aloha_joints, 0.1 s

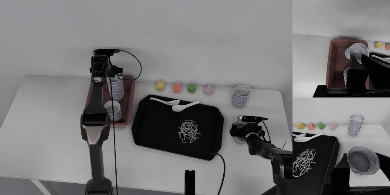R joints 2 88 -27 4 -19 -3, 360 -290 99, 79 2 -62, 2 -100 -1, 76. L joints 6 120 -118 -3 62 2, 537 334 212, 49 1 -87, 4 -100 2, 25. Camera -322 98 1237, 58 4 -81, 7 -100 0
[0.098, 2.100, -2.055, -0.051, 1.084, 0.040, 0.26, 0.030, 1.534, -0.464, 0.067, -0.337, -0.061, 0.76]

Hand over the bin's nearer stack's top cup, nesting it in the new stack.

[0.111, 2.128, -2.107, -0.017, 1.121, 0.005, 0.26, -0.009, 1.539, -0.446, 0.018, -0.342, -0.027, 0.65]
